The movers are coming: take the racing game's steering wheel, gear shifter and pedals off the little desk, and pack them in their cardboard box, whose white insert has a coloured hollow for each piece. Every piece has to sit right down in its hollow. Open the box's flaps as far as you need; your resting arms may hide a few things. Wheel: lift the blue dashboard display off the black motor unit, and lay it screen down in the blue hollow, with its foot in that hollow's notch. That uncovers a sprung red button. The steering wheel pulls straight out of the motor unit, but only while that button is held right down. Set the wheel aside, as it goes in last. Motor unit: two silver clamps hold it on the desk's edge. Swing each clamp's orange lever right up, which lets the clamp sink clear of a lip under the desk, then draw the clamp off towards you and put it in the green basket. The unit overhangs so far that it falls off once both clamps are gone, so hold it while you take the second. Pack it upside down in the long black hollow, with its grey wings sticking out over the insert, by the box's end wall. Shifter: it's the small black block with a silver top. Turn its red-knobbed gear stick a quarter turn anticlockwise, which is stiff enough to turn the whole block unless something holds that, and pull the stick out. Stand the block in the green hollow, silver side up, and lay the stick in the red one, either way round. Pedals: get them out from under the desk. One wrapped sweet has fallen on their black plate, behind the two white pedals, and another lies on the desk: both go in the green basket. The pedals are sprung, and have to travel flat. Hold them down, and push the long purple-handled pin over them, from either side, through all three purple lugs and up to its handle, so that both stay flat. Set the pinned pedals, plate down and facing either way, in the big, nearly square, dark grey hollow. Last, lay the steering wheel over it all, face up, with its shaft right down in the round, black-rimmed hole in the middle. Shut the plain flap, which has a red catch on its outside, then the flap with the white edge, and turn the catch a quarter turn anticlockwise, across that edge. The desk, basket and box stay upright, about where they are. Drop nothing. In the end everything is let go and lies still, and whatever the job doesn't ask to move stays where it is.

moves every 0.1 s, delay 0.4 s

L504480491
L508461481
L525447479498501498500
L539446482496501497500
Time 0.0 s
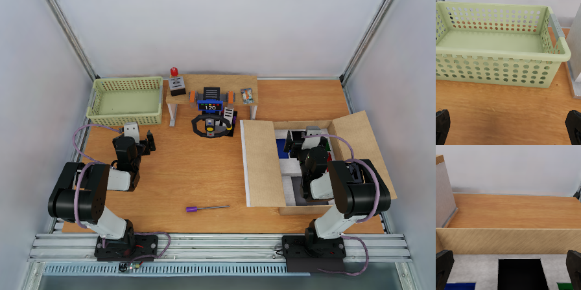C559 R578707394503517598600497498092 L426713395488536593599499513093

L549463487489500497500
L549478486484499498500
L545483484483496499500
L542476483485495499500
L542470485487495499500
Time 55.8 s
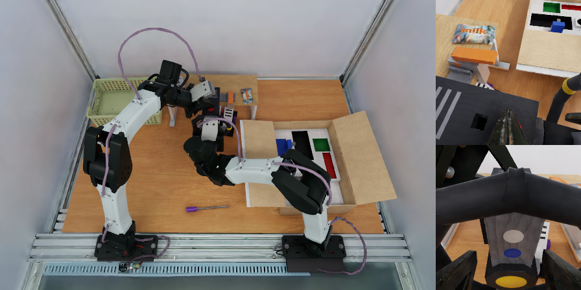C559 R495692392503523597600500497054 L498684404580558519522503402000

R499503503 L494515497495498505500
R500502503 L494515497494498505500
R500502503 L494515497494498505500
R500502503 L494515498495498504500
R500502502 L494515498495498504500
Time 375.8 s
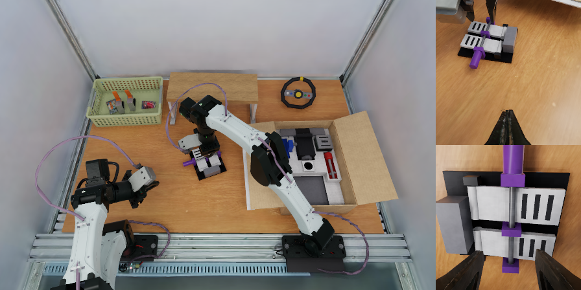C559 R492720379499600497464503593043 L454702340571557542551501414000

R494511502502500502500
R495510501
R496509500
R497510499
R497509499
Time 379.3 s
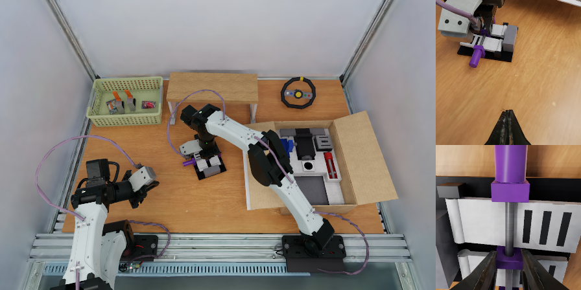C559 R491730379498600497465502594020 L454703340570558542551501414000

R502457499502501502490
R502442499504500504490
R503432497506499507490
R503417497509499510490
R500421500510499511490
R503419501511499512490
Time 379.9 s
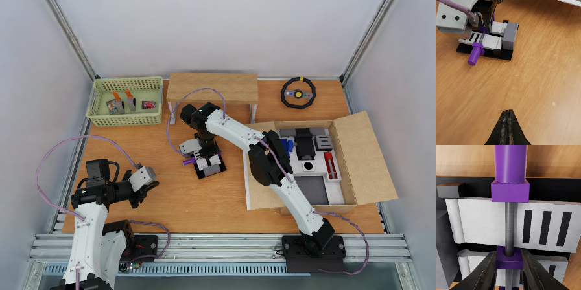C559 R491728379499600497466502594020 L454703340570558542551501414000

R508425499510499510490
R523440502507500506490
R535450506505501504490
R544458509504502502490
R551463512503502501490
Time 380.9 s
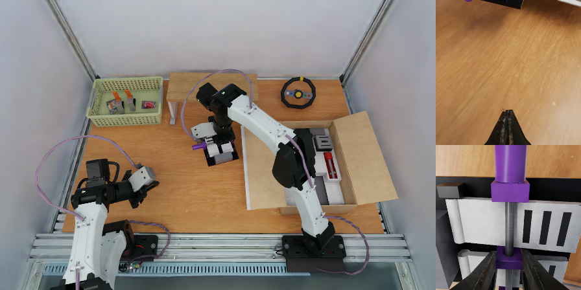C559 R507702381492600505473494596020 L454703340570558542551501414000

R545470500504499501490
R536471502504499501490
R538471499505499501490
R537472497505498501490
R543474493504499500490
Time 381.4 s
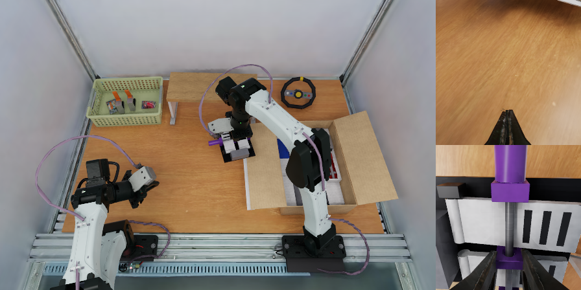C559 R521699382495600504476495597020 L454703340570558542551501414000

R533474496504498501490
R536474496505499501490
R537477491504499500490
R544480486502499499490
R534479491504499500490
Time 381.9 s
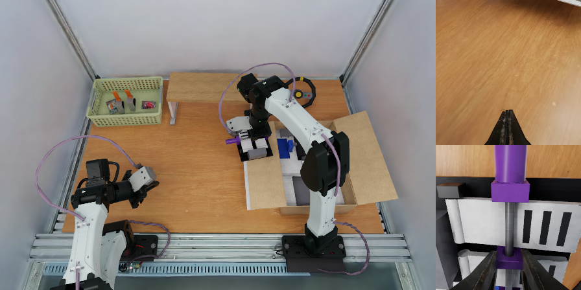C559 R536696381497600504481495598020 L454703340570558542551501414000

R534479490504499499490
R535482485503498499490
R541484481502499499490
R533483486
R533483485503499499490
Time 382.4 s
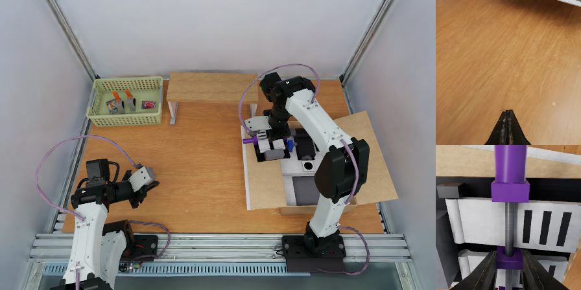C559 R549694379498600504486496599020 L454703340570558542551501414000

R531486481502498499490
R537490474501499498490
R529488480
R529488479502499499490
R528490477501499499490
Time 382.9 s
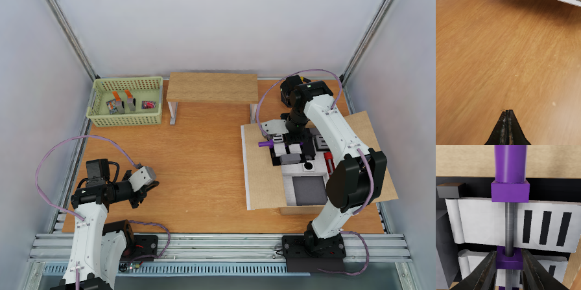C559 R561693372500600503489497599020 L454703340570558542551501414000

R533494470500500498490
R527492477
R523492476501498499490
R519494477500498499490
R520498474
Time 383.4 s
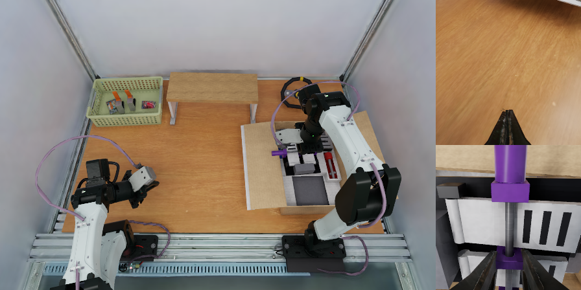C559 R573694363501600501495499600020 L454703340570558542551501414000

R519496477500499499490
R515494481
R510493488501497499490
R508496490500497499490
R506499492500497499490
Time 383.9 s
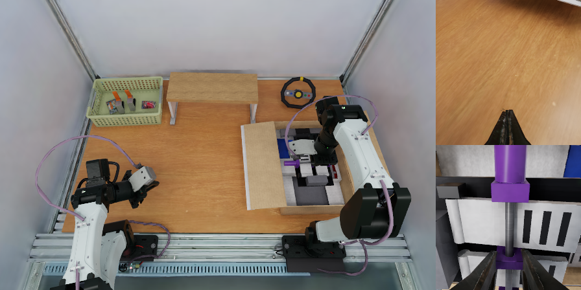C559 R581695354502600499499501600020 L454703340570558542551501414000

R506500493500497499490
R506500494501497499490
R507498496502497499490
R507499497502497499490
R506497497502497499490
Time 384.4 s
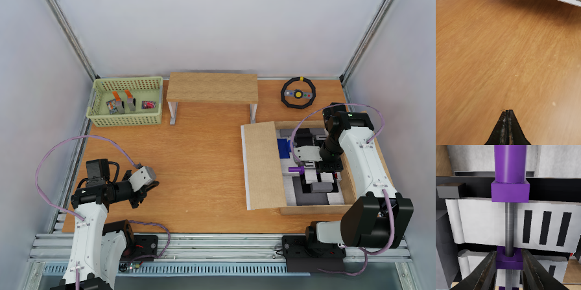C559 R583697350502600498500502600020 L454703340570558542551501414000

R504495499502497499490
R503493500502497499490
R503492501502497499490
R503492501502497499490
R503492500502497499490
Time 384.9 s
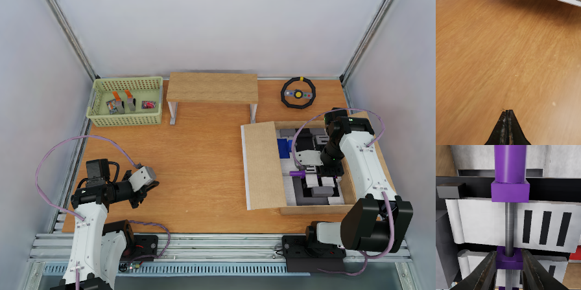C559 R585700348502600498500502600020 L454703340570558542551501414000

R503492500502497499490
R503492500502497499490
R503492499501497499490
R503492499501497499490
R503492499501497500490
R502493499
R502493499
R501493500
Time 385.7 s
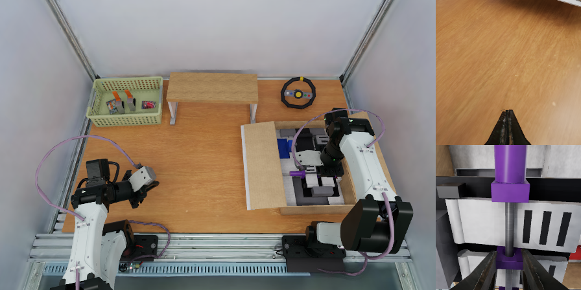C559 R585700348503600499499501600020 L454703340570558542551501414000

R501493500
R501493500
R502493500
R502493500
R501493500
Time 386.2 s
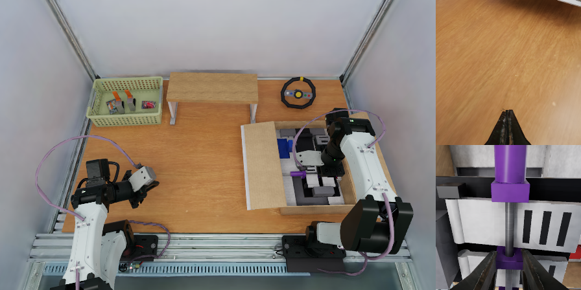C559 R585699348503600499499501600020 L454703340570558542551501414000

R501493500
R501493501
R503504502495500500490
R505513502490501500490
R505515503488501501490
R505517502487501501490
R504514502489501501490
R503511502490500501490
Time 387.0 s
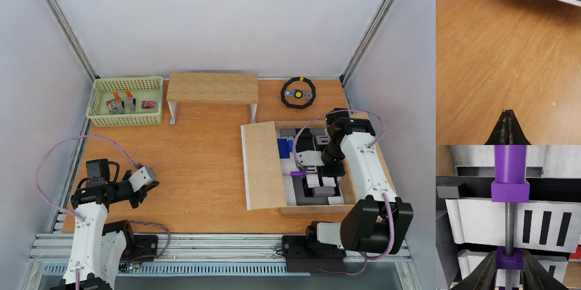C559 R585701348502600496499504600020 L454703340570558542551501414000

R503509501491500501490
R503507501493500501490
R502505500494500501490
R502505499493500501490
R501506498492499501490
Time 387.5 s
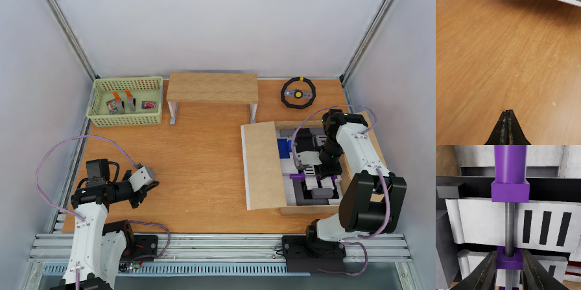C559 R586708349501598481500519598020 L454703340570558542551501414000

R501505497492499501490
R501501498494499501490
R501498498496499500490
R501496498497499500490
R501496497497499500490
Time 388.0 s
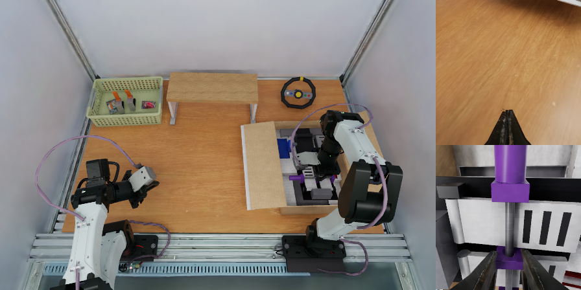C559 R587712349500597476501524597020 L454703340570558542551501414000

R501496497497499500490
R501496497496499500490
R501496497496499500490
R501496497496499500490
R501496497496499501490
R501496497496500501490
R501496497497499501490
R500495497
R500494497
R500494497
R500497494496499501490
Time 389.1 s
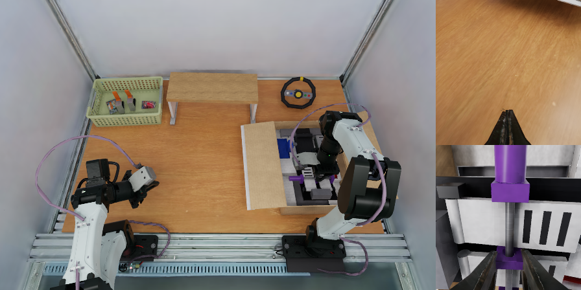C559 R587713349500597474501526597020 L454703340570558542551501414000

R500499490494500501490
R500502490493500501490
R500504490491500501490
R500507490492499501490
R500508491494499501490
R500509492499497500490
R501512493503496499490
R501514495507496499490
R501515498511497498490
R501518500510497499490
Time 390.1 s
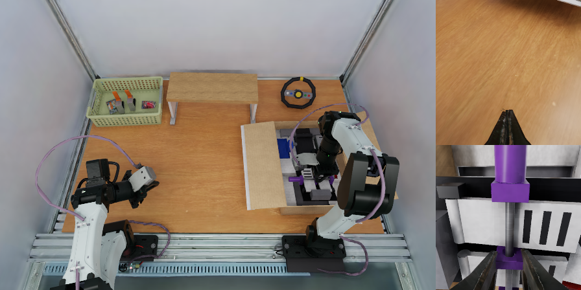C559 R587715349500596472501528596020 L454703340570558542551501414000

R500521503509498499490
R500523504506498499490
R500525503503499499490
R500526504
R500528505
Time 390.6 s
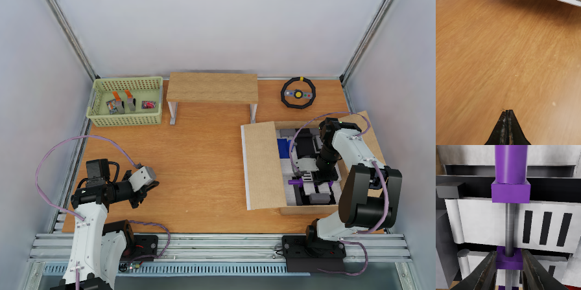C559 R587718348501599484498516599020 L454703340570558542551501414000

R497529505500500501490
R495528505
R492527505502500501490
R490528505502500502490
R492530504504500503490
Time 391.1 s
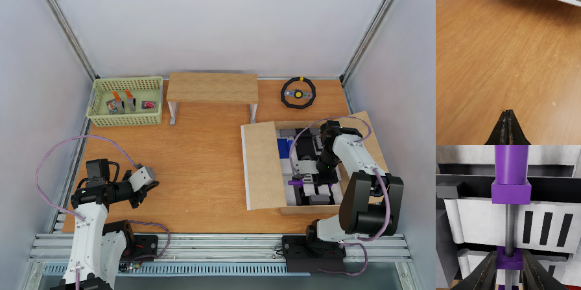C559 R587718347502599488498512599020 L454703340570558542551501414000

R492532503505500504490
R493534503507500506490
R494535502507499507490
R494536501507499509490
R494537501506498510490
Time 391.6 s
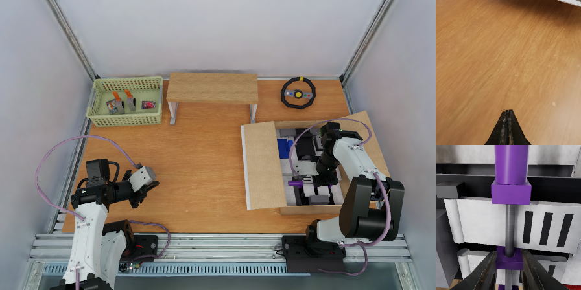C559 R587719347503600493499508600020 L454703340570558542551501414000

R494534502504498508490
R500500500500500500490
R500500500500500500490
R498493504
R498496503
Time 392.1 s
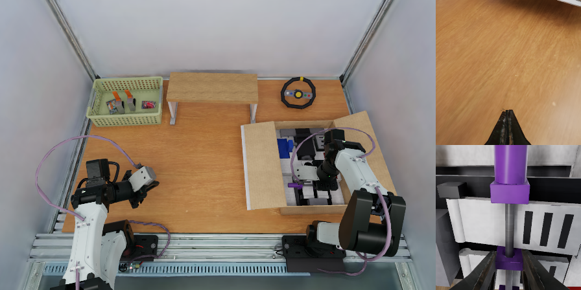C559 R587721346500600501500499600021 L454703340570558542551501414000

R498496504
R498496504
R498496504
R498496504
R499497503
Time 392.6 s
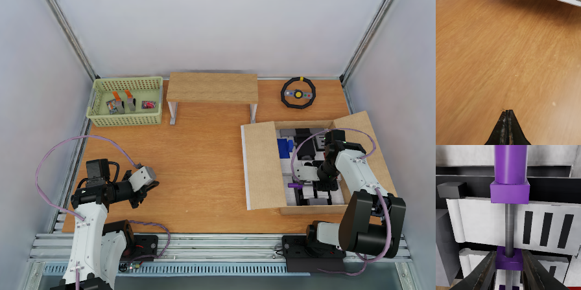C559 R587721346499600502500498600021 L454703340570558542551501414000

R500499501
R500501500
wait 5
R500495498
R500489496
R499485495495500498490
R499480495489499496490
R499477498485498495490
R498480497481498494490
R499487492484499495490
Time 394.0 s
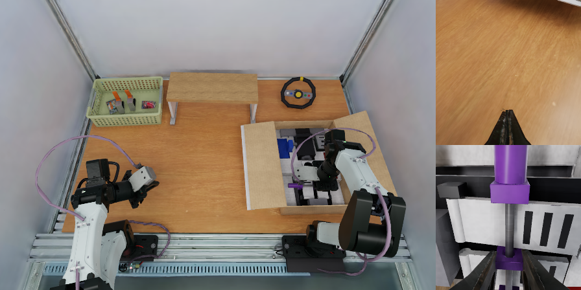C559 R588721345500600499500501600021 L454703340570558542551501414000

R500491489489500496490
R501492489493501498490
R501493492496501499490
R500493495497500499490
R500494496
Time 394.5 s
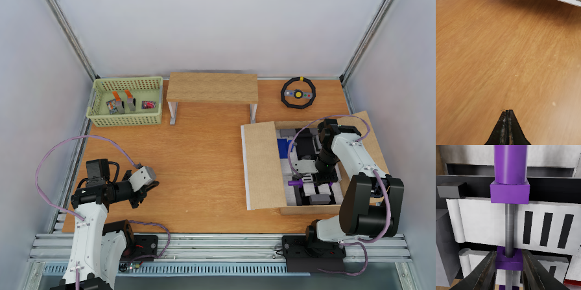C559 R587716346505599484497516599021 L454703340570558542551501414000

R500494497
R500494497
R500494497
R500494497
R500494497
R500494497
R500496497
R500498498
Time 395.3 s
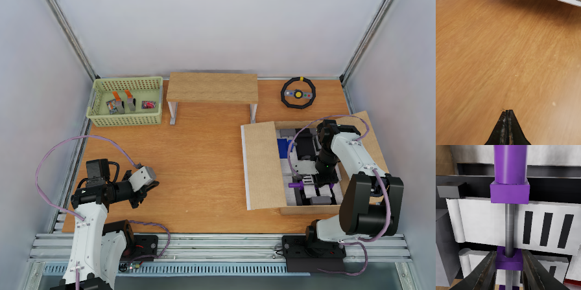C559 R587715345505598482498518598021 L454703340570558542551501414000

hold
hold
hold
R500505501496500500490
R501510502492501501490
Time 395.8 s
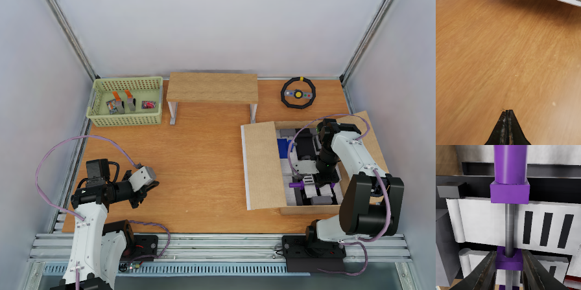C559 R587714345506598481498519598021 L454703340570558542551501414000

R501514504493501501490
R501516505495501501490
R502515505500500500490
R502515507504500500490
R502516507504500500490
R501518503503500500490
R501519499
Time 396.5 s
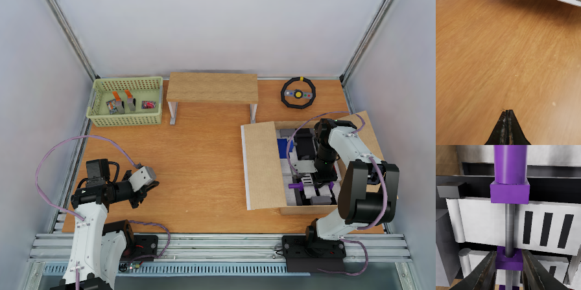C559 R587718345505596473498527596021 L454703340570558542551501414000

R501520499
R500519500502500501490
R498517501
R496515502504500501490
R494513503504500502490
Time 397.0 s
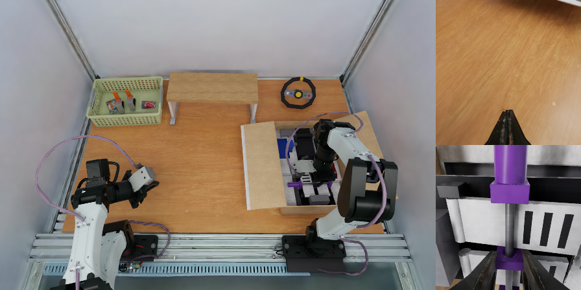C559 R587721347506597476498524597021 L454703340570558542551501414000

R492513504505500503490
R491512505506500503490
R494513504508500504490
R495514503511501505490
R497513503513501507490
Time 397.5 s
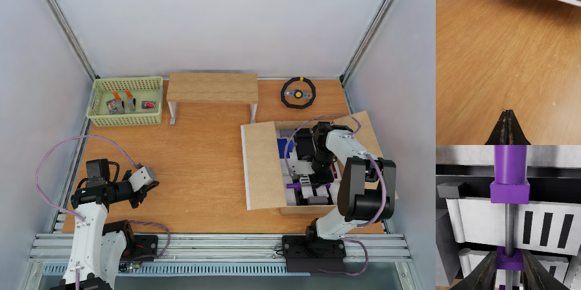C559 R587724347506597477498523597021 L454703340570558542551501414000

R498512503514501507490
R499511503514500508490
R499512502514499508490
R498510503511498507490
R498507504508498505490
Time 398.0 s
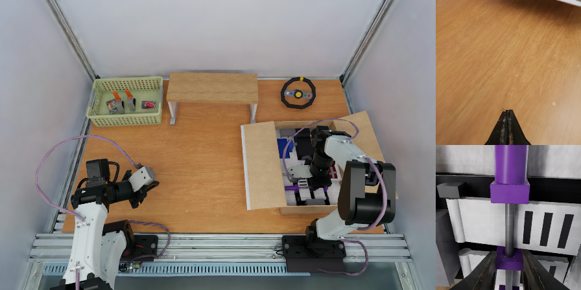C559 R586727346504599484498516599021 L454703340570558542551501414000

R497505505506498504490
R497505504505499504490
R497505503505499504490
R497505503505499504490
R497505503505499504490
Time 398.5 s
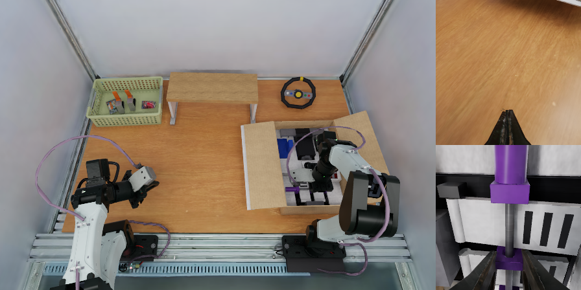C559 R586729346500600492498508600021 L454703340570558542551501414000

R497505503505499504490
R497505503505499504490
R497505502504499503490
R497504502503499503490
R496504502502500503490
R496504502502499503490
R496504502502500503490
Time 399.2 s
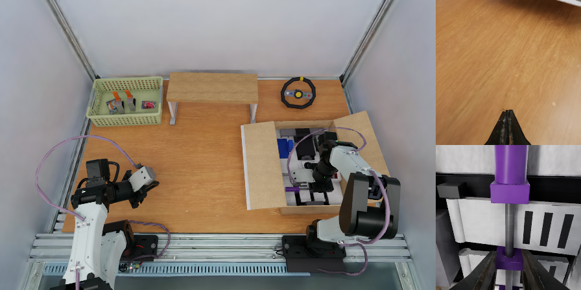C559 R586729346499600493497507600021 L454703340570558542551501414000

R496504502502500503520
R497504502502500503520
R497504502502499503518
R497504502502499503500
R497504502502499502500
R497504502502500503500
R498496501502500502500
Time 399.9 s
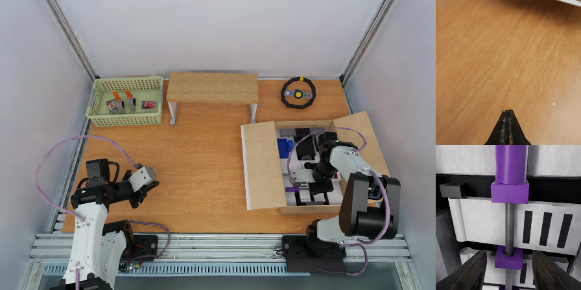C559 R586729346499600493497507600039 L454703340570558542551501414000

R499487501502500502500
R500474503503500502500
R501464505502500503500
R500454507
R499449506
R497447504
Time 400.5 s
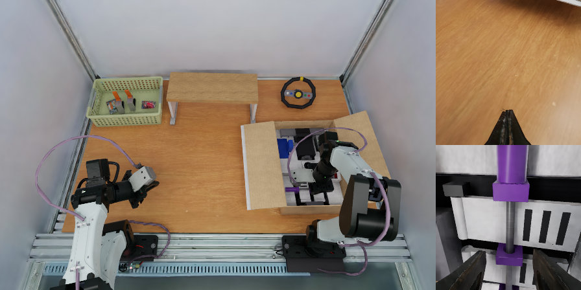C559 R586726346499600494497506600040 L454703340570558542551501414000

R497446502498499502500
R496464497497499502500
R496482494496500503500
R497499492495500503500
R497502495497500502500
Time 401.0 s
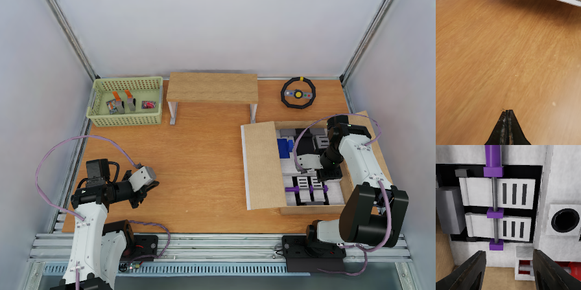C559 R587706352499600499497501600040 L454703340570558542551501414000

R497502500
R497502502
R498502503
R499502503
R499502503
